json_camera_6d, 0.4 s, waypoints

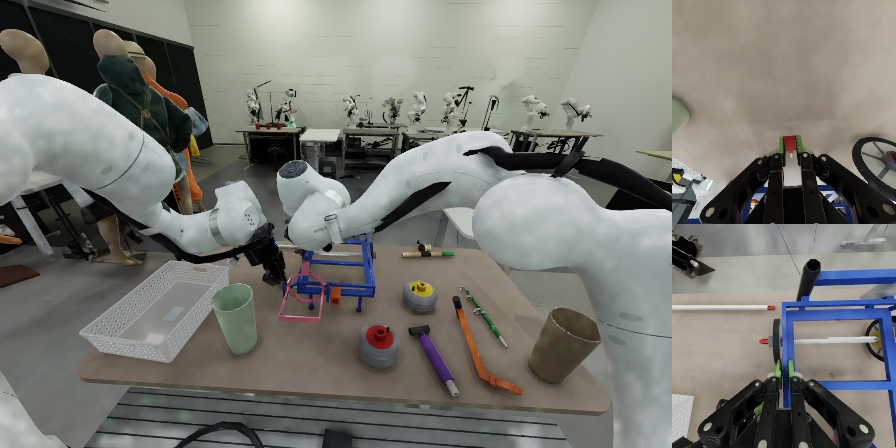R -96 77 837, 0 59 81, 100 4 -3, 8. L -164 189 777, 31 85 44, 4 -47 88, 19. Camera 571, 1 -88 -47
{"right": {"position": [-0.096, 0.077, 0.837], "rotation": [0.051, -0.810, 0.584, 0.999, 0.040, -0.031], "gripper": 0.008}, "left": {"position": [-0.164, 0.189, 0.777], "rotation": [-0.951, 0.254, 0.175, 0.038, -0.468, 0.883], "gripper": 0.019}}

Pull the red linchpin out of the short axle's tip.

{"right": {"position": [-0.096, 0.077, 0.837], "rotation": [0.051, -0.810, 0.584, 0.999, 0.040, -0.031], "gripper": 0.000}, "left": {"position": [-0.163, 0.188, 0.779], "rotation": [-0.952, 0.254, 0.171, 0.033, -0.470, 0.882], "gripper": 0.000}}
